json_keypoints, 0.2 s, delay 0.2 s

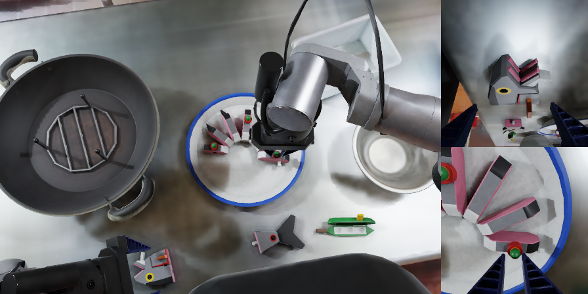R 367 -151 61, 0 1 -100, -18 -98 0, 21. L 171 153 48, 6 -50 -87, 99 10 1, 87. Camera 155 11 838, 30 -5 -95, -17 -99 0
{"right": {"points": [367.3, -151.7, 181.3, 371.0, -131.0, 61.4, 363.5, -171.3, 61.2]}, "left": {"points": [164.0, 212.4, 151.7, 224.1, 158.5, 48.1, 118.0, 147.4, 47.4]}}

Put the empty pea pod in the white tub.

{"right": {"points": [351.7, -150.8, 223.0, 358.8, -134.8, 102.6, 346.7, -174.1, 103.6]}, "left": {"points": [163.9, 212.4, 151.8, 224.4, 158.5, 48.2, 117.2, 147.3, 47.5]}}
